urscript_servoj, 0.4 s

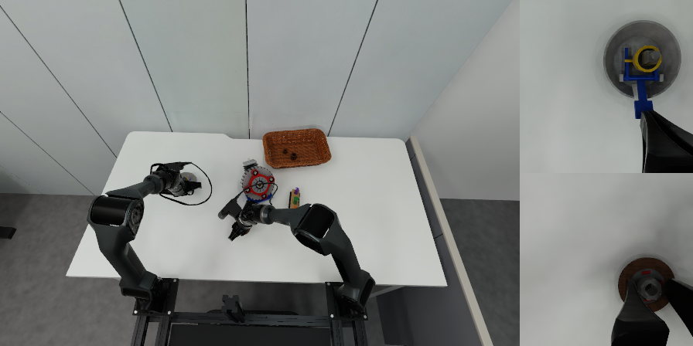R joints 56 124 -73 -14 30 12, 252 46 23, 16 20 -97, 80 -60 1, 37. L joints -7 104 -55 11 28 -29, 363 282 79, 25 5 -97, 19 -98 -1, 0. Camera -117 -13 1014, 52 -1 -85, 2 -100 2
servoj([0.9734, 2.1671, -1.2813, -0.2437, 0.5209, 0.2181]) # right
rq_move(161) # right
servoj([-0.1259, 1.8224, -0.9616, 0.1927, 0.4882, -0.5038]) # left
rq_move(255) # left

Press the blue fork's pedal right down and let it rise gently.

rq_move(159) # right
servoj([-0.1279, 1.8393, -0.9511, 0.2077, 0.4596, -0.5127]) # left
